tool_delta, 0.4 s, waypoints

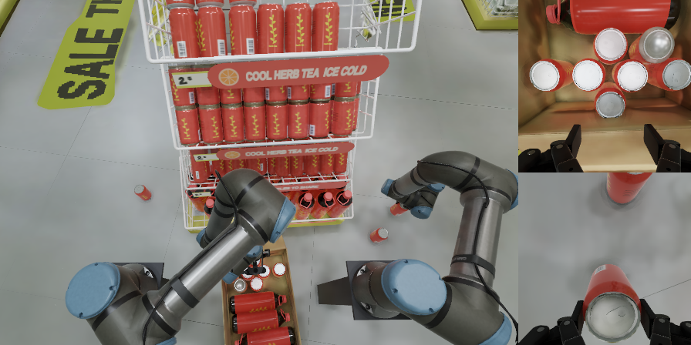R 780 1415 466, 1 100 0, -87 1 50, 65. L -18 1348 187, 1 100 0, -99 1 -11, 74. Camera 1564, 0 91 42, 100 0 0

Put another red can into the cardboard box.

R556545433503512502481 L475598502482471470513
